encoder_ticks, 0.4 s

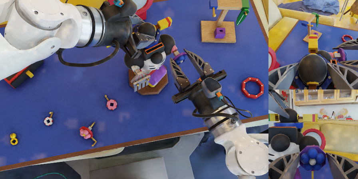R joints -72 -20 1 -120 24 -37 -55, 377 -135 371, 94 34 -1, 34 -94 1, 40. L joints -11 -40 23 -111 -84 22 -11, 434 -51 440, 26 -73 -64, -94 -34 1, 45. Camera 78 31 1036, 34 -5 -94, -15 -99 0
1231,1824,2063,678,2321,1632,1423,40,1925,1593,2311,784,1091,2300,1918,45

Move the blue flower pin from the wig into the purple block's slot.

1209,1845,2052,665,2286,1614,1401,0,1925,1593,2311,784,1091,2300,1918,0
